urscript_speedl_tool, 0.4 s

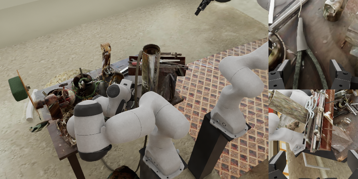R 377 701 1285, -57 52 -64, -11 72 69, 85. L -27 1117 976, 26 79 55, 92 -2 -40, 54. Camera 1150, -1 73 68, 100 1 0

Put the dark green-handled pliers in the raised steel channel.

speedl(in_tool([0.000, 0.000, 0.000, 0.00, 0.00, 0.00]), a=5) # right
rq_move(0) # right
speedl(in_tool([-0.002, -0.002, 0.001, 0.01, 0.01, 0.00]), a=5) # left
rq_move(94) # left
